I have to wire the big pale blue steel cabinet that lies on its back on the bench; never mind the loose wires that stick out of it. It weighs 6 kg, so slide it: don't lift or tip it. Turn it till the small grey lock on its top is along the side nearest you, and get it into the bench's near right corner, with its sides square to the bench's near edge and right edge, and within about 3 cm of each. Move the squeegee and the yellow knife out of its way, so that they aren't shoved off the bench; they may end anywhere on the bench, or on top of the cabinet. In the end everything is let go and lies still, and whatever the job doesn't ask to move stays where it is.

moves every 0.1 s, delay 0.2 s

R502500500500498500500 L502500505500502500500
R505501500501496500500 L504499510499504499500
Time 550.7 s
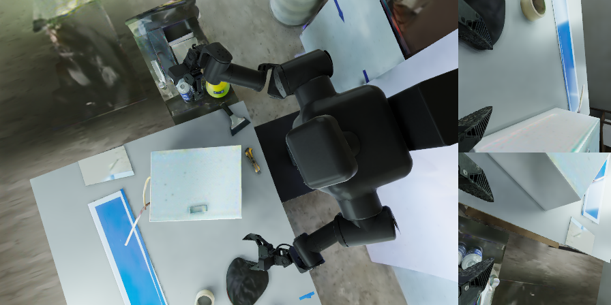C586 R447782334459582461433502574095e551740335 L513811155420559496494499600095e627736206

R507502501501495500500e508494522 L506499513499505499495e516490484
R507502501501494500500e509492527 L506498514499505499495e518488480
R509502503503493499500 L508500515499507498500
R508502501503494499500 L506500517500506498500
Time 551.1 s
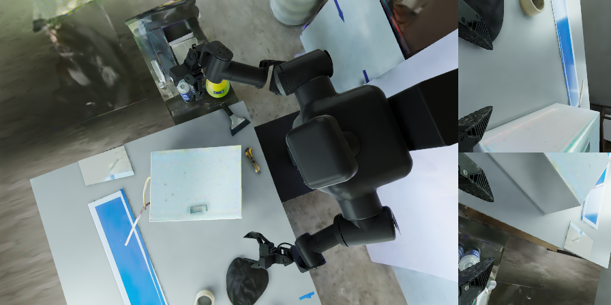C586 R449782334462582458427501568095e553739339 L516810159420560500501501600092e631734204

R506501499501495500500 L505499512500504499500
R506501499501495500492e506491521 L505499513499505499495e510491487
R507502501501495500492e506489525 L506499514499506499495e511490484
R509503503503493499493 L506499516499506499500
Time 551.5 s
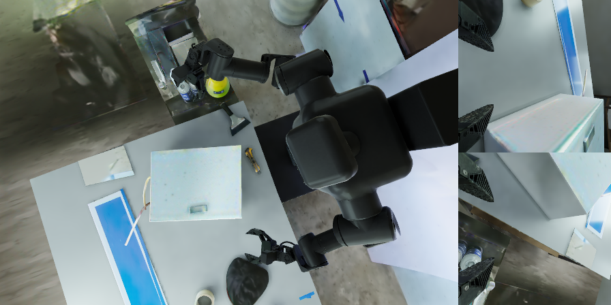C586 R451783333465583456422500563092e555737345 L518810164421562505507501600089e635731200

R508503501502493499500 L506499516500505499500
R507502500501494500500 L506499515499506499500
R508503501501495500500 L506499514499506499500
R506502502501496499500e503494512 L504499511500504499500
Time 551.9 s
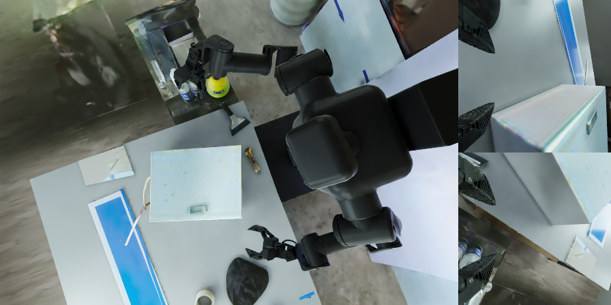C586 R454783333469584455417498555086e556734351 L520810170423563511515502599086e638729197

R506502501501496499500e502493513 L504499511499504499500
R507503502502495499500 L505499513499505499500e506493493
R508503500502494500500 L507499516500506499500e506493492
R508502500502494500500 L507499515499506499500
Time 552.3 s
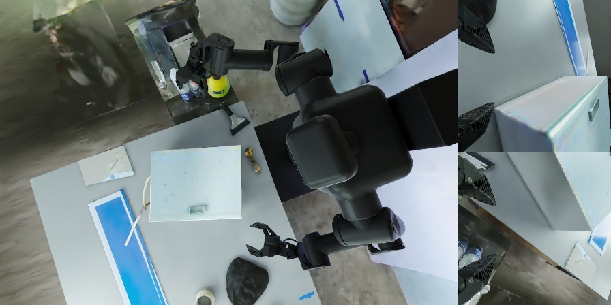C586 R456784333472585455413498550086e557732354 L522809175425564515521502598086e640727196

R508503500501494499500 L506499515499506499500
R507502500501494499500 L506498516500506499500
R505502501501496499500 L504499511500504499500
R506502501501496500493 L504499511499504499491
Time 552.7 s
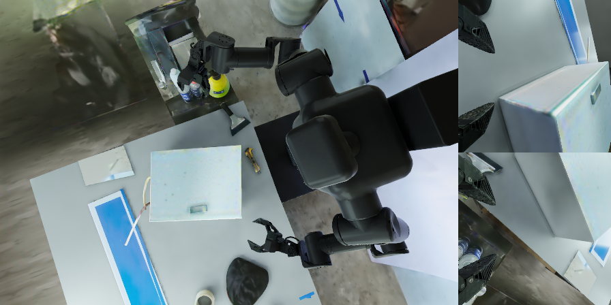C586 R458784333476585454409497542086e558731356 L524809180427565520528503596086e642724194

R507502500501495500493 L505499513499505499491
R508503501501494499494 L507499515499506499493
R507502501501494499500e501492512 L507499515499506499500
R507502502502495500500e502492512 L506498516500505498500
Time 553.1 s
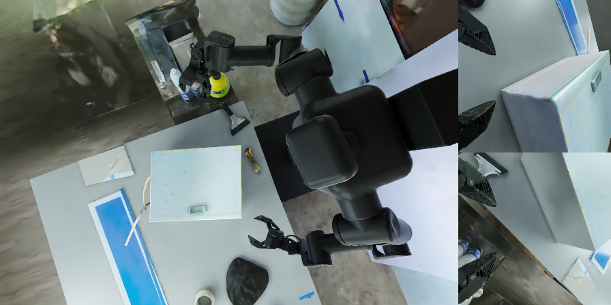C586 R460784333479586453407497536080e559730358 L526809184429566523534504594078e643723193

R508503502502494500500 L506498515500505498500
R506502499501495499500 L504499511499504500500
R506502501501496499500 L505500511499504500495
R507502500501495500500 L506499513500505499495
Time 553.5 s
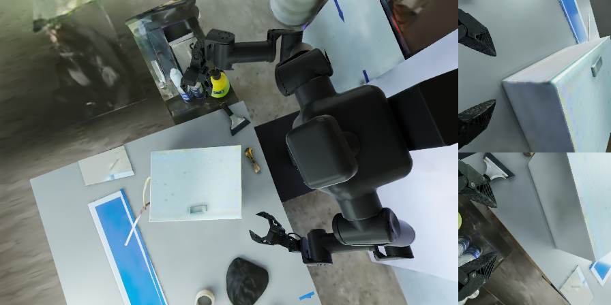C586 R462785333483587453404496528079e560727362 L528808190432568527540504591078e645721192

R508503500501494500500 L506498515500506498500
R507503501502494499500 L506499515499506499500
R507502502502495499500 L506499515499506499500
R508502501501494500500 L507499515499506499500
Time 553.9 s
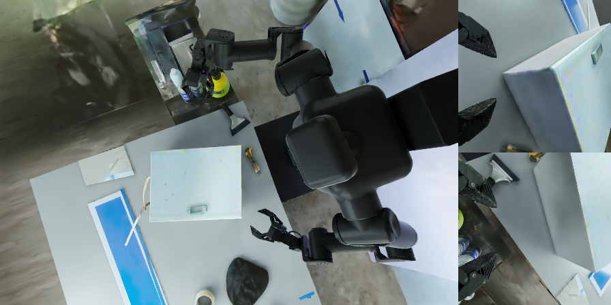C586 R465785333486587453402496521079e560726363 L530808194435569531546504589074e645720191

R506502500501496499500e501492509 L504498511499504499500
R506502502501496499493e499491510 L505499512500504499500
R507502501501494500493 L505500514500505499500
R508503501502494500494 L505500515499505499500
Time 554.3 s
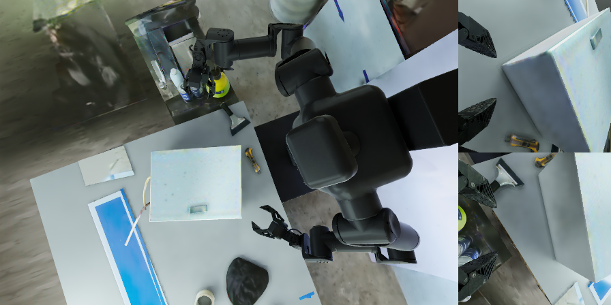C586 R467786333490588454401495513077e560724366 L532808200438570535553504585074e646719189

R507503501502495499500 L505499516499505499500
R507503500501494499500 L505499516500505499500
R507503500501494500500 L506500515500506499500
R506502501501496499500 L504500511500504499500
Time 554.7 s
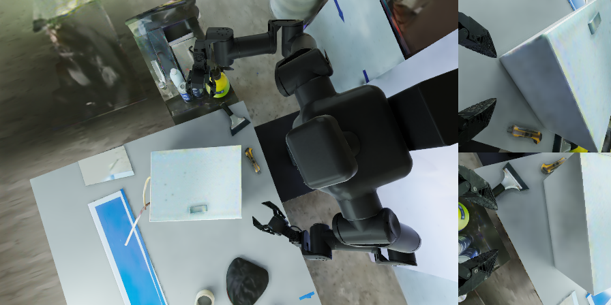C586 R469786333494589454400495505073e560722368 L534808205442572539558504581074e646718188

R507503501501496499500e499492508 L502500511500503499494
R507504500501495500500e499491509 L502501514499504499495
R509505501502494499500 L502501516499505500500
R509505501502494499500 L502501516500505500500
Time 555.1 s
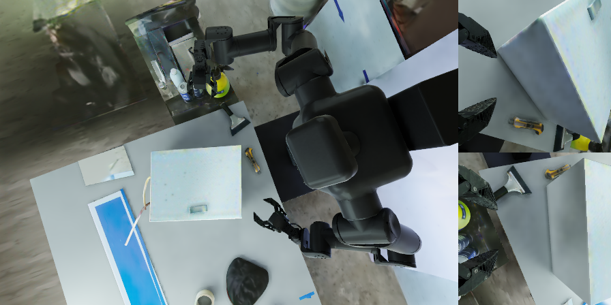C586 R472787333497589455400495498073e559720370 L536808210445573541563503578070e646718187

R508504500501494500500 L502502515500504499500
R509505500501494499500 L501502515499504499500
R507504501501496499500 L500500513500504500500
R507505501501496499495 L500501513500504500500
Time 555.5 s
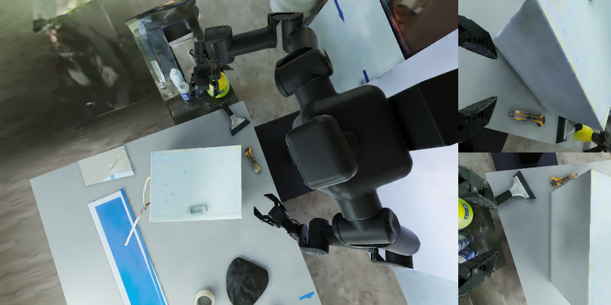C586 R474788332500590457401495490073e559718372 L537809215448574543566503575069e645719187

R508507500501495500495 L500503513499503500500
R509509500501495500500 L501503515500503499500
R510509501501495499500 L500503515500504499500
R510509501502494499500 L499503515500504500500
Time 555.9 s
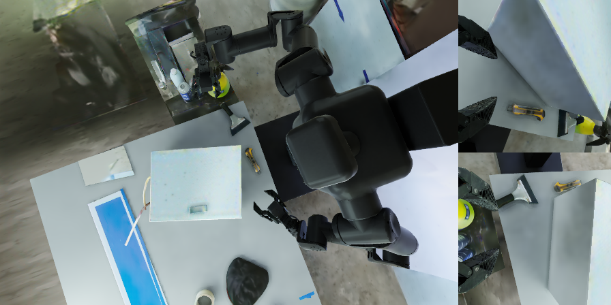C586 R477790332503590458401495484069e559717373 L537810220451574545570503572069e644720187

R509509501502494500500 L499503516500504500500
R508508500501495500500 L501503514499503499500
R509509501501496499500 L500503514500503499500
R509510501501495499500 L499502516500503500500
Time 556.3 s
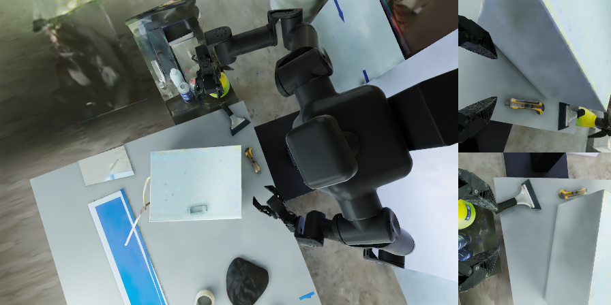C586 R480793332506591460403496475068e559716374 L537812227454575547574503567069e642722187

R510511501501494499500 L499503515499503500500
R510512501502495500500 L500503516500503499500
R510512500502495500500 L500503516500504499500
R511511499501494499500 L499504515500504500500
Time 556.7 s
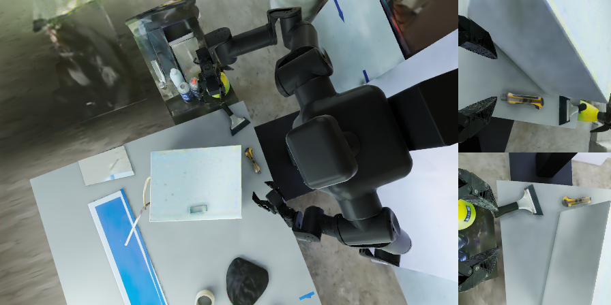C586 R483797332509592462405496469068e558715374 L537813232457576549576502565069e640724188

R509510501501495499500 L500504514500503500500
R508510501501495500500 L500504514500503499500
R509511500501495500500 L500503515500503499500
R510511501501495499500 L499503515500503500500
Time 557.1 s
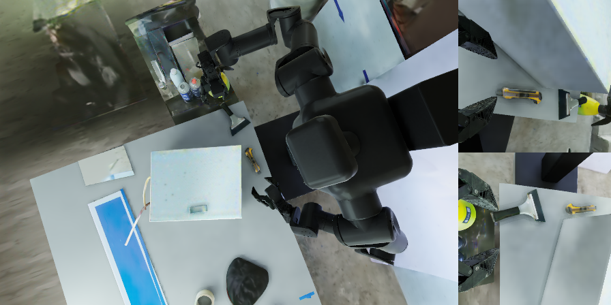C586 R486801332512592463408497461068e558715375 L538815237460576550579502561069e638726189

R511511501502495499500 L500504516500504499500
R509511501502495500500 L500504515499504499500
R509510499501495500500 L499503514499503500500
R509510500501495499500 L500503514500503499500
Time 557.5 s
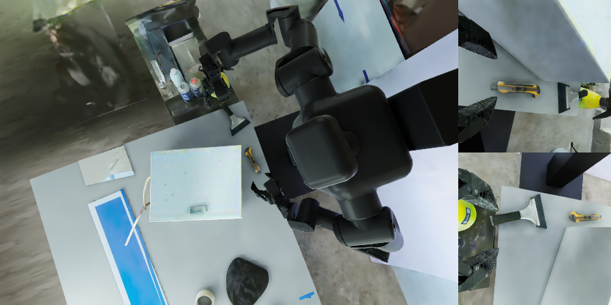C586 R490805332515593466411498454068e557714375 L537816243463577551582502557069e636728190

R506507500501497500500 L501502509
R504505501501497500500 L499501508
R506506500500497500500 L500502508500502500500
R506507500500497500500 L500502510
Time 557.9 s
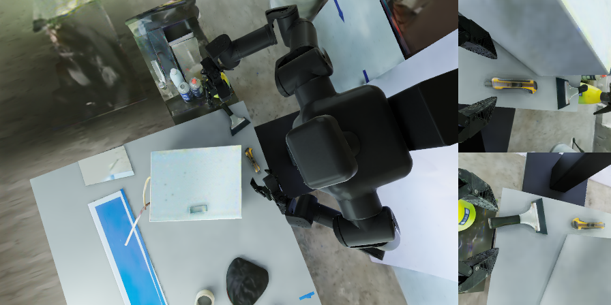C586 R493808332517593468414498450068e557714375 L538817247465578552584501555069e634730191

R505506500501497499500 L499502508500502500500
R505506501501497499500 L500502508
R504505500501497500500 L500502506499502500500
R504505500 L500502506
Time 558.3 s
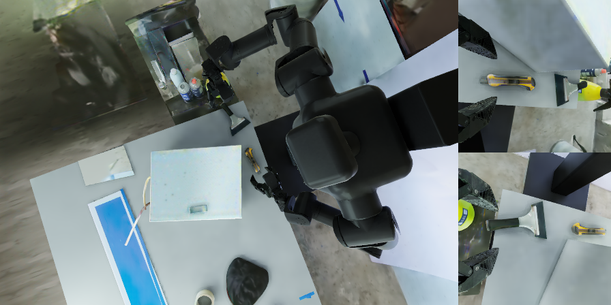C586 R495810332519593469416499446068e556714375 L538818250466578553585501552069e633731192

R503504500500498500500 L499501507
R503503500 L500501506500501499500
R503504501501498500500 L500501505
R503504500 L499501505500502500500
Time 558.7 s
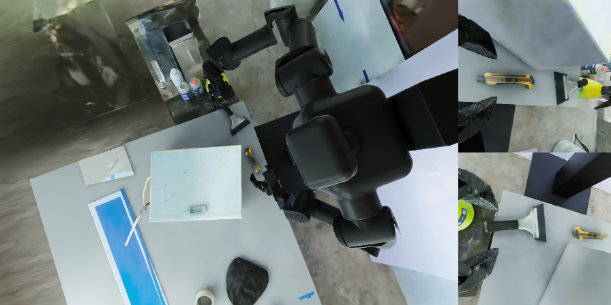C586 R496812332519594471417499444068e556714375 L538818253468578553586501551069e632732193

R502503499 L500501504
R502503500500498500500 L499501504
R503503500 L500501505
R503504501500498500500 L500501506500501500500
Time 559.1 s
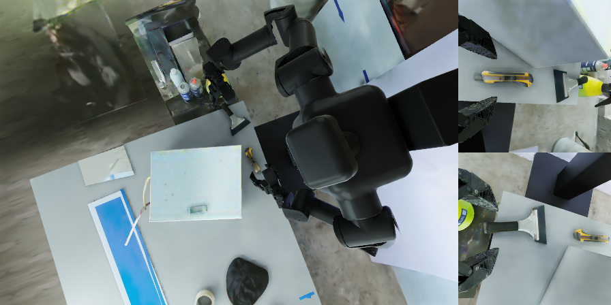C586 R497813332520594471419499442068e556714375 L538819254469578554587500549069e631732193

R503504500 L500501505
R504504500501498500500 L500501505500502500500
R503503500 L500502505
R502502499 L499501503
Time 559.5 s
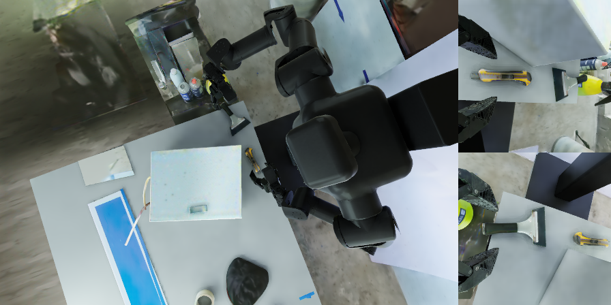C586 R498814332520594472420500440068e556714375 L538819256470578554588500548069e630733194

hold
hold
hold
R502505498 L498505503
